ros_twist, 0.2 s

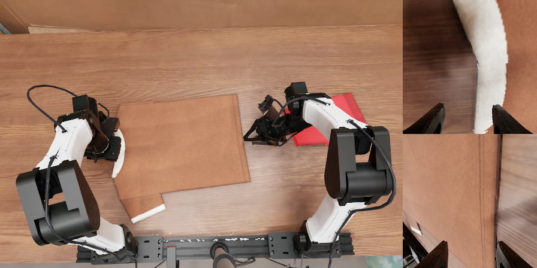R 310 -121 53, -10 70 -71, 0 -71 -70, 36. L 275 317 39, -4 -1 -100, -11 -99 1, 40. Camera 35 36 906, 33 0 -94, -2 -100 0

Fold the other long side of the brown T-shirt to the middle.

right_twist: {linear: {x: 0.007, y: -0.084, z: 0.170}, angular: {x: -0.96, y: -0.06, z: 0.01}}
right_gripper: {position: 0.036}
left_twist: {linear: {x: -0.070, y: 0.024, z: 0.172}, angular: {x: -0.01, y: -0.04, z: -0.01}}
left_gripper: {position: 0.041}
